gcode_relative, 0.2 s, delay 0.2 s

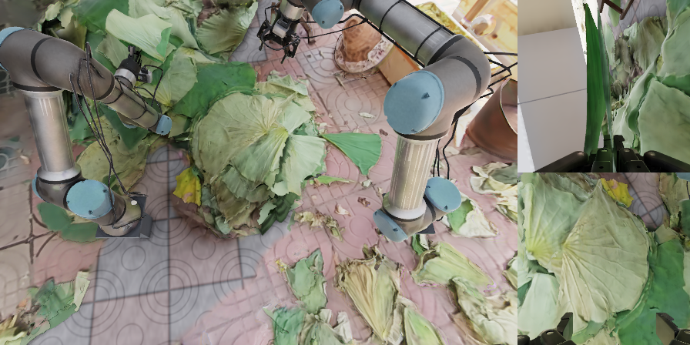R 527 -33 469, -3 32 -95, 43 86 27, 87. L 659 511 393, 99 -8 -13, -11 23 -97, 6. Camera -286 17 1196, 42 0 -91, -1 -100 -1

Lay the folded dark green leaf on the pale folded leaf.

T1 G91 G1 X0.0 Y0.0 Z0.0 A0.0 B0.0 C0.0 S87.3
T2 G91 G1 X7.7 Y12.8 Z-23.0 A-0.1 B-0.2 C0.9 S0.0
